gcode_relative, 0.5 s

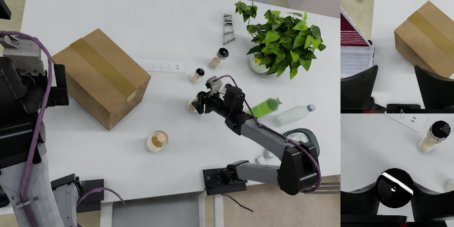R 341 -206 75, 71 39 -59, 48 -88 1, 56. L 270 354 315, 84 1 -55, 1 -100 0, 87. Camera 2 196 852, 32 -30 -90, -10 -95 28

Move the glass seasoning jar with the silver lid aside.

T1 G91 G1 X0.6 Y0.1 Z0.9 A0.2 B-0.3 C0.1 S47.5
